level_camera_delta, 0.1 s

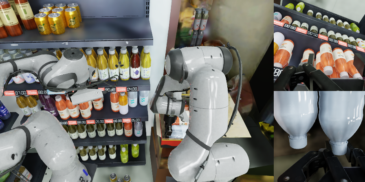R 191 995 665, -6 96 -29, -2 -29 -96, 29. L -267 682 666, -10 97 24, -92 0 -38, 74. Camera 1022, 0 68 74, 100 0 0

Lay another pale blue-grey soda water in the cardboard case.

R507515493498500502471 L500500500500500500501
